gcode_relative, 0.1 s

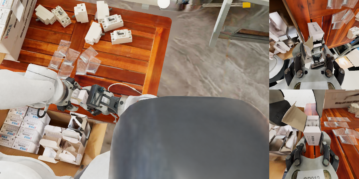R 329 296 37, 7 98 -21, 100 -7 0, 41. L 312 306 101, 23 -17 -96, 96 -9 25, 62. Camera 31 43 1138, 31 7 -95, 21 -98 0

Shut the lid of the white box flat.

T1 G91 G1 X0.0 Y0.0 Z0.0 A0.0 B0.0 C0.0 S0.0
T2 G91 G1 X6.0 Y2.2 Z6.0 A4.0 B-0.3 C1.0 S62.3
